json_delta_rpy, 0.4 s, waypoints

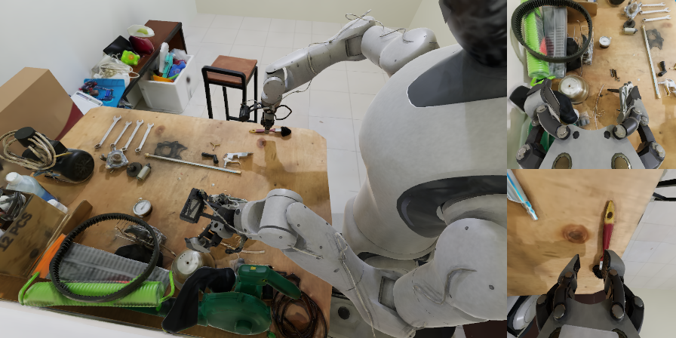R 359 -390 58, 7 0 -100, 11 -99 1, 40. L 479 137 228, 83 -8 -56, -9 -100 1, 120. Camera 304 355 812, 9 -57 -82, -99 -15 0

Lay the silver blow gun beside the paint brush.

{"right": {"position": {"x": 72.1, "y": 119.0, "z": 10.1}, "rotation": {"roll": -1.4, "pitch": 20.1, "yaw": 4.1}}, "left": {"position": {"x": -0.1, "y": -0.2, "z": -0.3}, "grip": 1.00}}
